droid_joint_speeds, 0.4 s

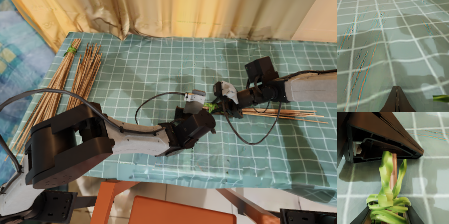R joints 23 121 67 -12 -47 -57, 341 -121 14, -3 78 -62, 100 3 -2, 29. L joints -64 141 85 23 -49 -26, 365 -49 12, 91 -16 -37, -18 -98 -2, 0. Camera 54 3 557, 44 6 -90, 7 -100 -3

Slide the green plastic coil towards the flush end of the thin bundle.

[0.00, 0.01, 0.00, 0.00, 0.01, 0.00, 0.82, 0.00, -0.14, -0.23, 0.09, 0.00, 0.00, 1.00]
